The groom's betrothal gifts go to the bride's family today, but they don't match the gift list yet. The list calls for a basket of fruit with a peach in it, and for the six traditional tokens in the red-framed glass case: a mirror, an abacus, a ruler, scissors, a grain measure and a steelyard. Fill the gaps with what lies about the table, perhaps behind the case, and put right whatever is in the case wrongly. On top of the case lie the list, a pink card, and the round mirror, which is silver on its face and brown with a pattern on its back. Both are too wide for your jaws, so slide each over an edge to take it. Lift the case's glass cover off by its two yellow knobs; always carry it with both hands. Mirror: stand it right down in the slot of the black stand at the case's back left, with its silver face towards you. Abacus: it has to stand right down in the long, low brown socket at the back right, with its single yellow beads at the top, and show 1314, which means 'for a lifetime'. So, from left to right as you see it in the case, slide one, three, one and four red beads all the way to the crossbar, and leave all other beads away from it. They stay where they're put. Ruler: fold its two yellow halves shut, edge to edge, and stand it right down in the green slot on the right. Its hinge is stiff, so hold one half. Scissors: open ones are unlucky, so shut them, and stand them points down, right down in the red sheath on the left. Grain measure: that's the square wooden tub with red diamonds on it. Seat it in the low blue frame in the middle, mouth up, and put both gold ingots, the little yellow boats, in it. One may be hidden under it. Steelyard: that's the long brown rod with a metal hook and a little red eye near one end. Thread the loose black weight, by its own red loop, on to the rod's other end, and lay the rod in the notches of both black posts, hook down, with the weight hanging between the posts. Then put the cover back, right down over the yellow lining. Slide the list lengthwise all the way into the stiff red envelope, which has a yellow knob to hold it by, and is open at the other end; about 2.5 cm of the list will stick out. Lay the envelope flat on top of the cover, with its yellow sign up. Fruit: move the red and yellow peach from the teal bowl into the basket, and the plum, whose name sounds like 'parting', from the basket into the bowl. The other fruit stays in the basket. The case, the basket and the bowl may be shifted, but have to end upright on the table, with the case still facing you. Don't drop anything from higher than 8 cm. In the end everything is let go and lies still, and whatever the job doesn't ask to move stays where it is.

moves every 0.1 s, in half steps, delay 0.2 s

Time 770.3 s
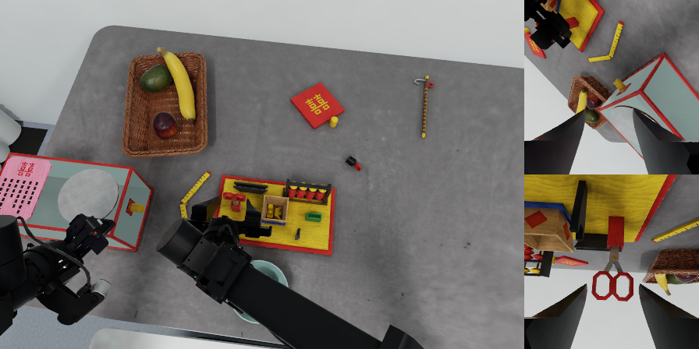C568 R484666303513558581401505513056 L432644282525579556426553458041

R544468497495510507500 L522536520485508512500
R549480506493508507500 L520530516489506511500
R560484511489508507500 L526532513487508512500
R573476520489510509500 L530542515485510514500
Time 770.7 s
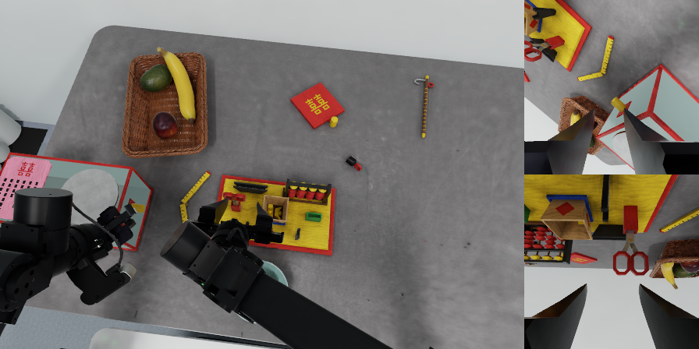C568 R490659300514560579401502517056 L438653286522588543419541458030

R550480510493506507500 L517528510491506511500
R549484504493506507500 L519528508491506511500
R559484503491506509500 L527534505489508513500
R576476509489510511500 L533544504488512516500
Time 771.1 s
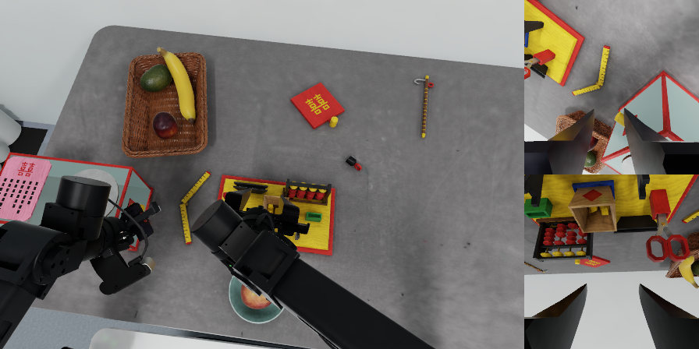C568 R501656303516565574403498522056 L442659288518592534414531461030

R549480504493506507500 L521528504491508511500
R548484496493504507500 L519528504493508513500
R559486491491506509500 L524536501492510515500
R576478495491510513500 L532546496490512519500
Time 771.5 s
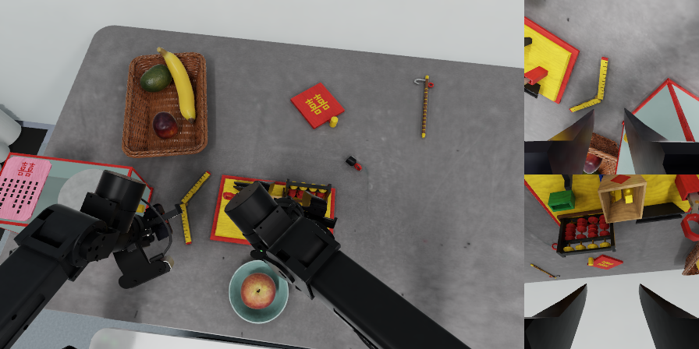C568 R513653305516570570404494528056 L447666289512596527409521465030

R548484496495506509500 L520530498493506513500
R547486491495504509500 L516526498495506511500
R558486483493506511500 L516528498495508513500
R575478483493510513500 L521534493494510515500
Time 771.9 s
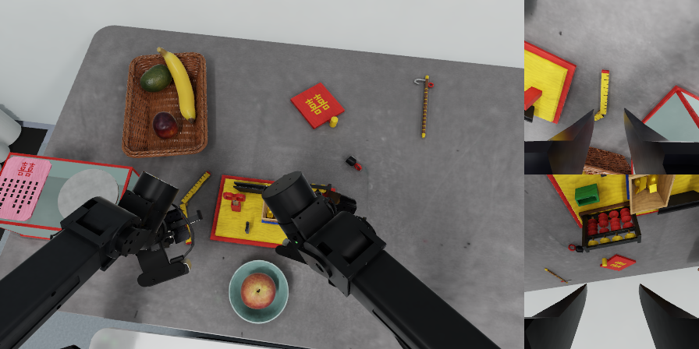C568 R524650304515574566406490533056 L452673288505598521405511470030

R547484489495506511500 L513522494495506511500
R544488481495504511500 L508516497497504508500
R555488473493506513500 L508516497497504508500
R571482470494508515500 L509520495495504509500
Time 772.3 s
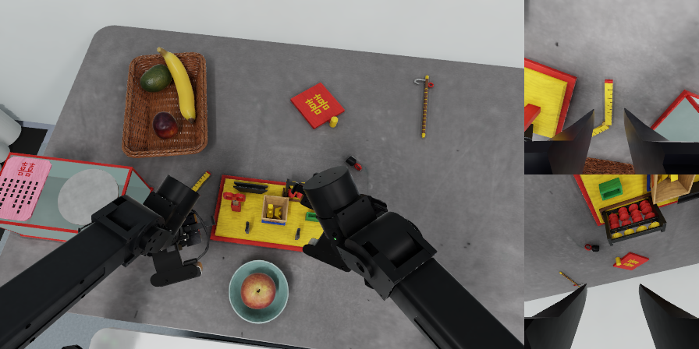C568 R535648303514576563409486538056 L455677288500598519403505475030

R546488479495506511500 L505512495497502506500
R541490473495506513500 L502506498
R548490464496506517500
R563484456498510518500 L498502498
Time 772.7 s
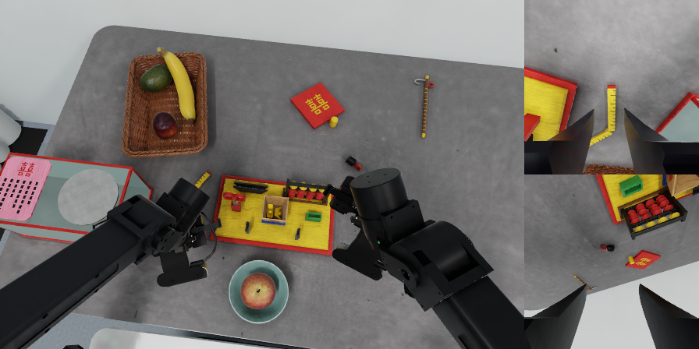C568 R546646298511580560412480544056 L457680288497598517403501477030

R539488469499506512500 L498502496
R534492464497506512500 L498502496
R543492455498508516500 L498502496
R554488443498510518500 L498502498
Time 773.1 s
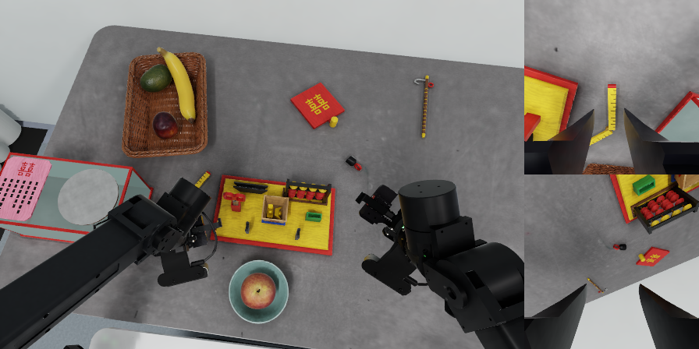C568 R556644292507581558417473549056 L457680288497598518403501477030

R532490462500504514500
R527496457502506516500
R532496444502508520500
R537492435504510520500
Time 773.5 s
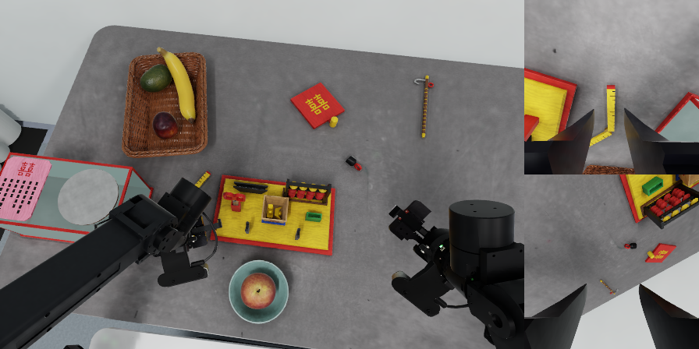C568 R564643284503582557423465554056 L457680287496598517403500477030

R521494455502506516500
R511498458502504514500
R509500459504506514500
R509498457506506513500
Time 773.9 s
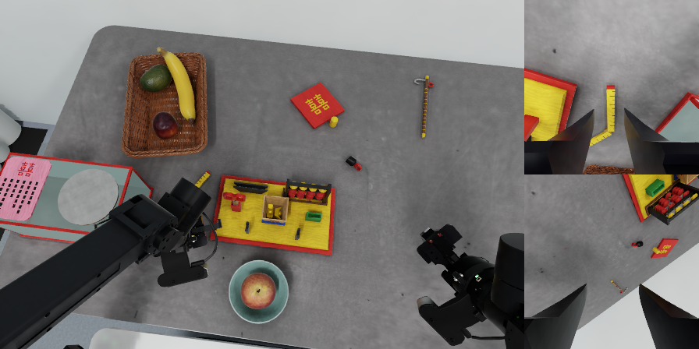C568 R571642275499581559431457558056 L457680287496598517403500477030

R506498465503504512500
R503498471503502510500
R500500480503500506500
R498500482503502506500
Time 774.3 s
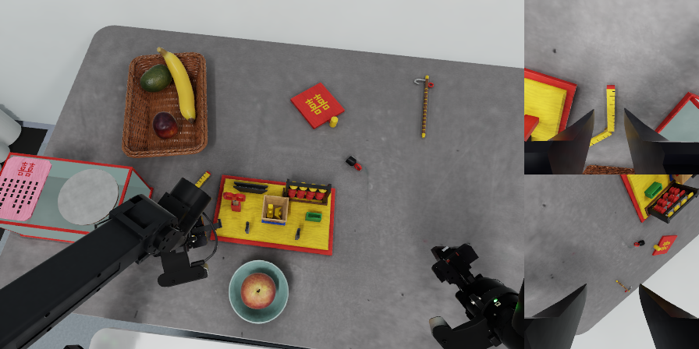C568 R573642269496579561436451560056 L457680287496598517403500477030

R498498482503502506500
R498498482503502508500
R498498482503502508500
R498500480503502508500
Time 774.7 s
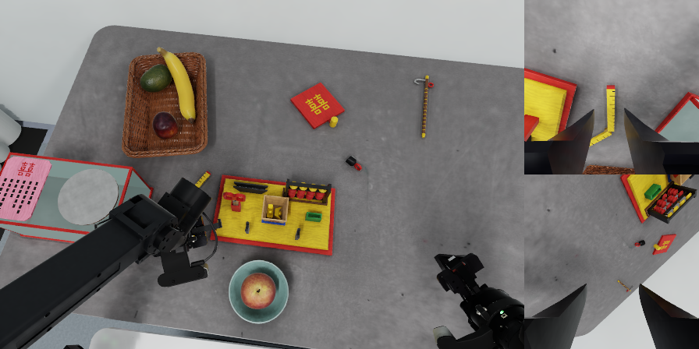C568 R574642266495578562439448560056 L457680287496598517403500477030

R498498484503502506500
R495498491
R495498495
R495498495
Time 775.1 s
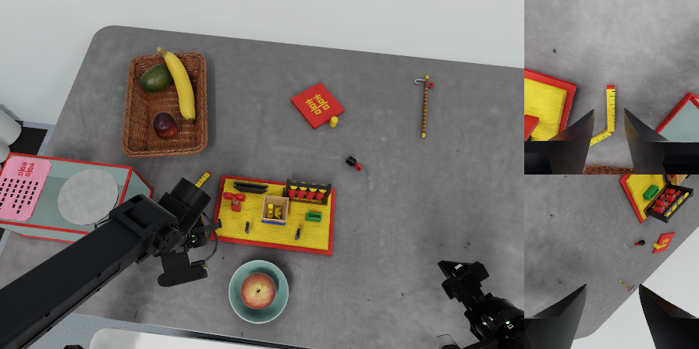C568 R574643264493578563442446561056 L457680287496598517403500477030

R495498495
R496498496
R496498496
R498498498
hold
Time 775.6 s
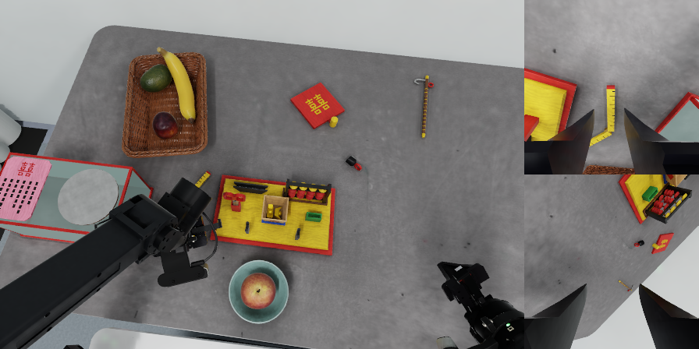C568 R574642263493577563442445560056 L457680287496598517403500477030

hold
hold
R492494517505502509514 L498522502
R486490534510504519514 L496542504
R476480553516504530508 L497546506
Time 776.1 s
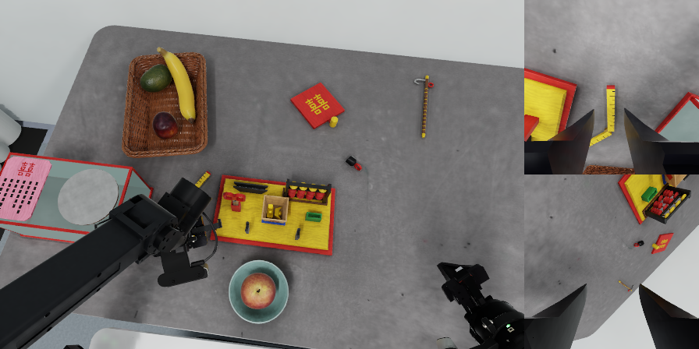C568 R574642263492577563443445560059 L457680287496598517403500477030

R471476564516504536500 L499536510
R467472566517504540500 L501528510
R465470564517504542500 L501526508
R465468560515502545500 L501526506
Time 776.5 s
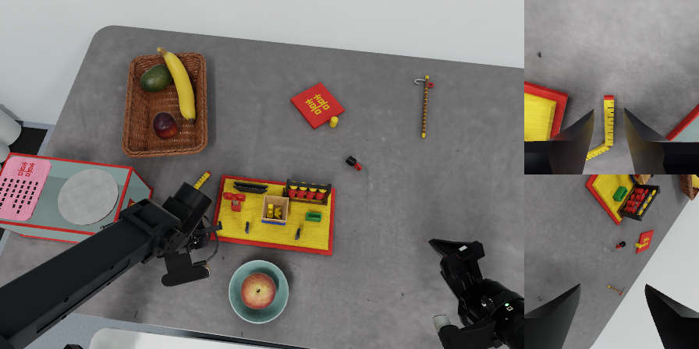C568 R569640272480569569456431557069 L456688288495599516403499477030

R464468558513500545500 L499526506
R464466554511496545500 L500516504
R462466551509494543500 L500506502
R461468545507492543500 L500504500500500500470
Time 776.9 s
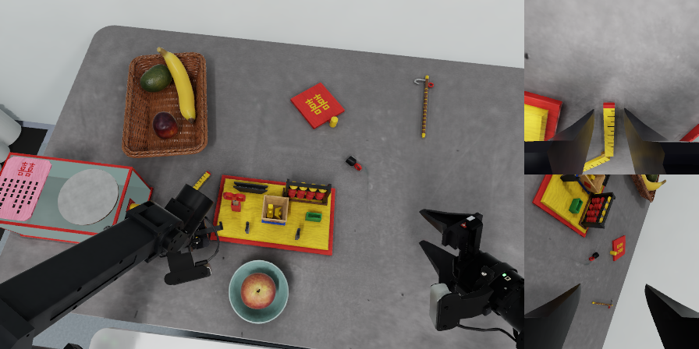C568 R563635283463556574477417551069 L456692289495598517403499477030

R461466543505492544500 L500504500500500500470
R462468537503488544500 L500504498500500498484
R462470533501486544500 L500504498500500498489
R463472526499484542500 L500504498498500498489
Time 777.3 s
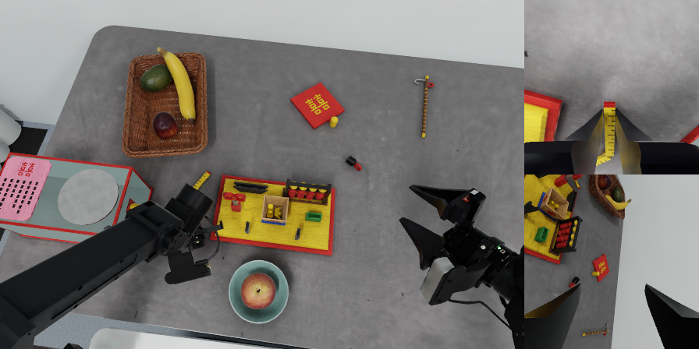C568 R556630291446541573498412548069 L456692290495598517403500477011

R462474522497482541500 L500504498498500500489
R464476516494478539500 L500504498
R465478512492476537500
R466482506490474533500 L500472498
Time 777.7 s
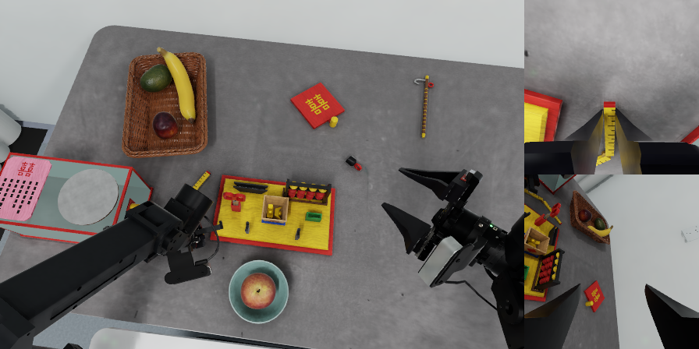C568 R549625296429526566516415550069 L456692290496598517403500476011

R466484502490474531500 L500444498
R478488501492484521500 L500448498
R486492500494486515500 L500448498
R488498497493486513500 L498446496
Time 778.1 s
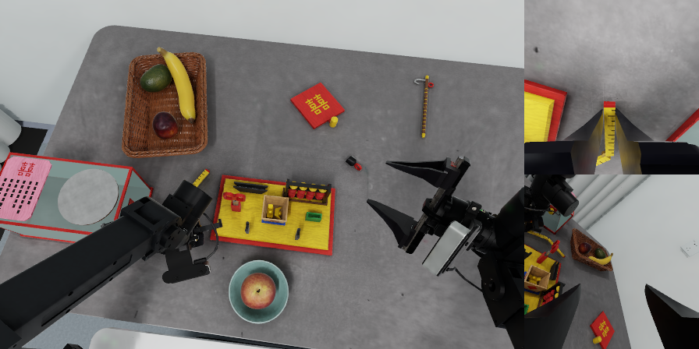C568 R543623296416513553525423559069 L456687290496598517403500476011

R488500497493486511500 L500438500
R488498497495488509500 L500448498
R492500499495490509500 L498460496
R492498501495492507500 L502468500500496498490
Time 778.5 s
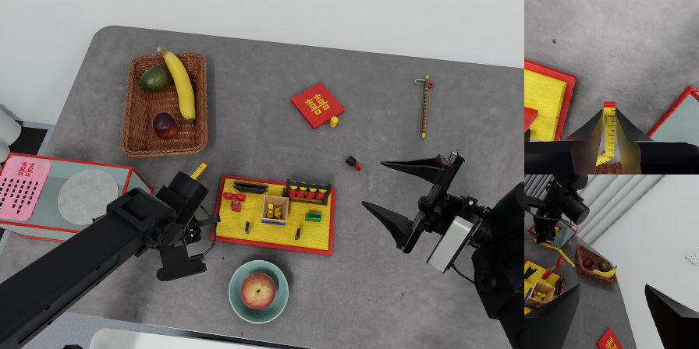C568 R540622296411509544525428564069 L456678290496598517403500476011

R494500499495492507500 L504472502502494496490
R494502499495492505500 L506476503501492494490
R496502500496494504500 L506476503501490494490
R496502500496494504500 L504478504504490496490
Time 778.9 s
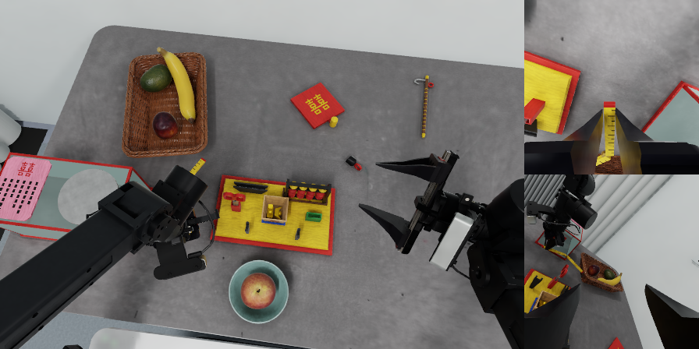C568 R539622295408506539524431568069 L457673290496599516403501475011

R494502501496494504500 L504478504504490496490
R494504499496494502500 L504478504502492496490
R498504500 L504482504502494496490
R500504504 L502490500
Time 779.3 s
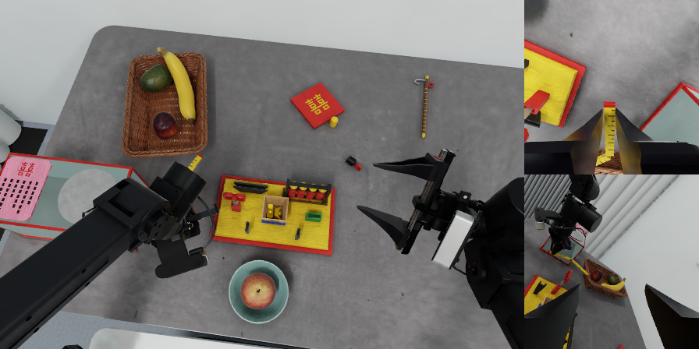C568 R538622294406504534523433571069 L458670290498599517405503469011

R501502506 L500492500
R501500506 L500492502
R500500504 L500492502
R500502504 L502492502
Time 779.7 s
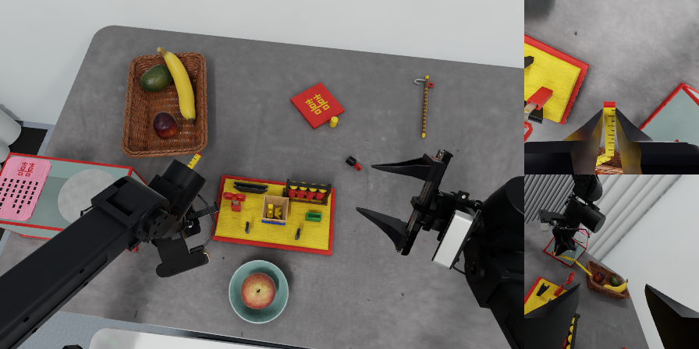C568 R538622294406504533522434572069 L458670290499599517405504468011

R500502504 L502494502
hold
hold
hold
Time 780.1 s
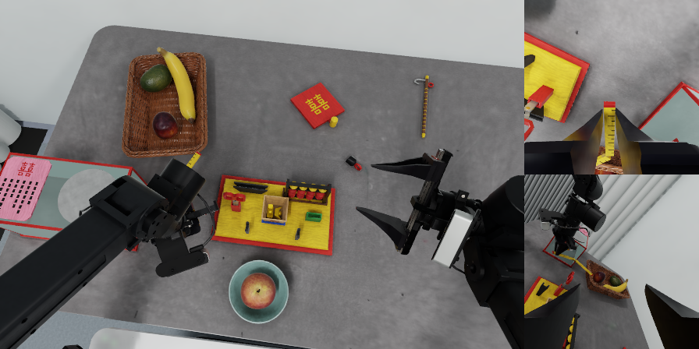C568 R538623294406504533522434572069 L458669291499599517406505467011

R498502496496494502500 L509488505501486494490
R493504493495490505500 L519478508502470486490
R493502493495490505500 L523476511500460480490
R497498494498494502500 L525478511498458480490
L523480511498458480490
L523484511497458478490
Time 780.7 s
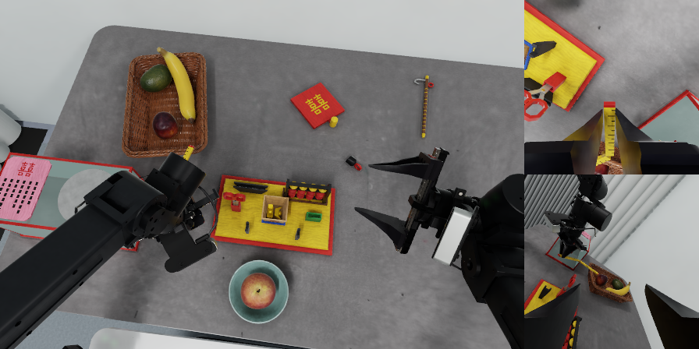C568 R537623294404503529521435573069 L461665292505598519414513452011

L525486511495458478490
L526486513495456478490
L524488513493456479490
L526490513493458477490
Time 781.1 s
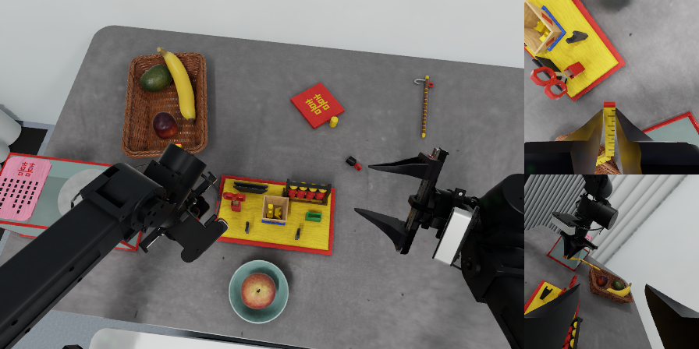C568 R537623294404503529520435574069 L466661294512597519431522431011

L526492515493458477490
L528492517493458477490
L528492517493458477490
L528492517493458475490
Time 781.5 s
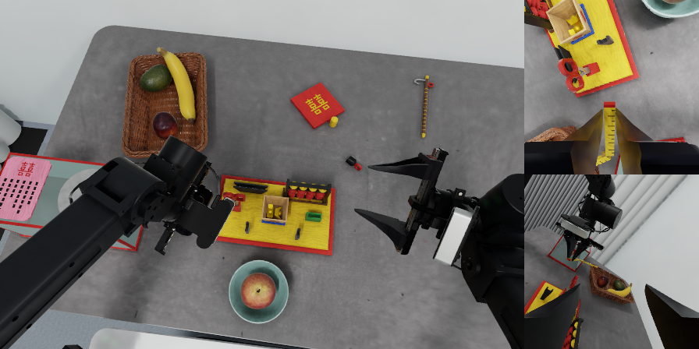C568 R537623293404503528520436574069 L470659296519596519455526415011

L528490517491458475490
L528490519491458475490
L528490519489460475490
L528488519489460475490
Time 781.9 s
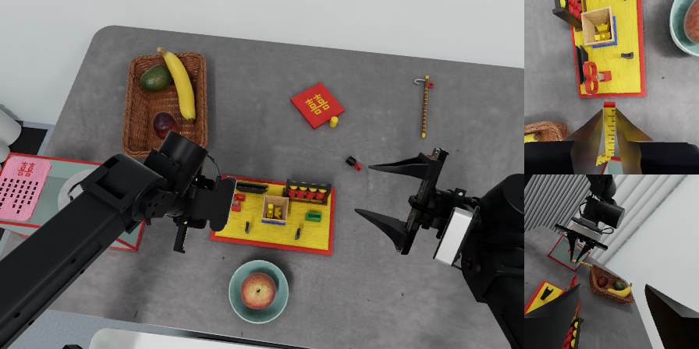C568 R537623293404503528520436574069 L474658298526594520478526406011

L528488519487460475490
L528486519487460475490
L528486519487460473490
L528486519487462473490
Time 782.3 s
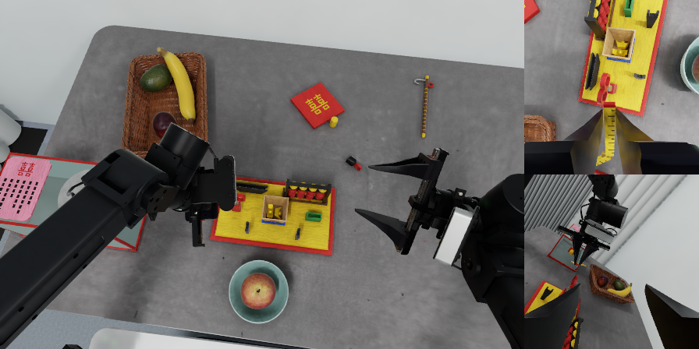C568 R537623293404503528520436574069 L479655300535591521509519402011

L528486519485462474490
L526484519485462476490
L526484519483462476490
L526482519483464474490
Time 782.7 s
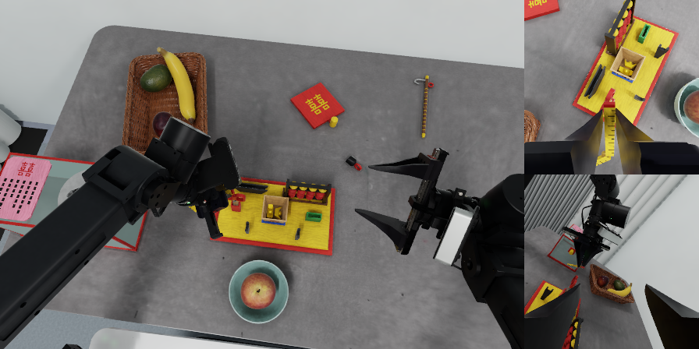C568 R537623293404503528520436574069 L483653302542588521534506406011

L526482519481464474490
L528482519481464474490
L526482519481464474490
L526482519481466474490
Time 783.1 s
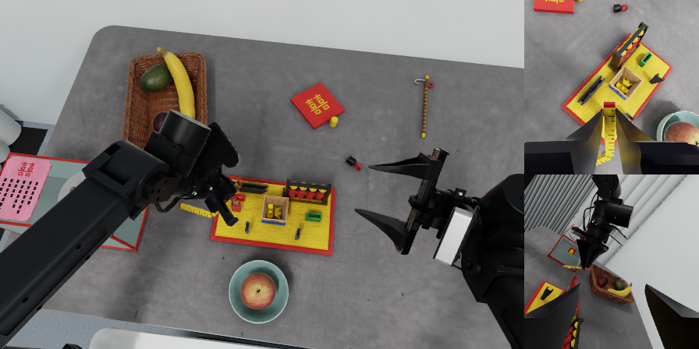C568 R537623293404503528520436574069 L487650304550584521555488417011

L527480521479466474490
L526478519479466474490
L524478519477468474490
L524478519477468474490
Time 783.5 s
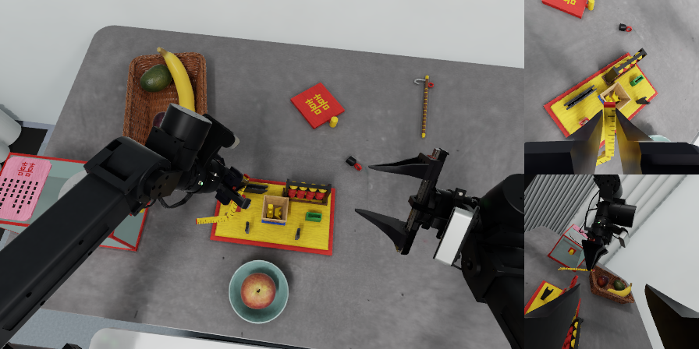C568 R537623293404503528520436574069 L491647306557579521568469434011

L524478519477468474490
L524478517477470476490
L522478520475470477490
L522478520473470475490
